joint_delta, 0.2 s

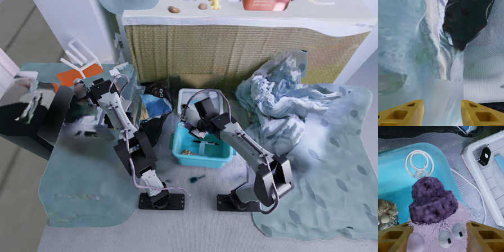R joints 33 78 64 -42 -4 -32, 290 30 183, 43 36 -83, 86 -45 24, 38. L joints 33 98 100 -92 1 39, 254 332 219, 1 0 -100, -10 -100 0, 32. Camera -188 47 994, 51 1 -86, 2 -100 0

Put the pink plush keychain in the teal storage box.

R502481425545473525496 L500500500500500500501
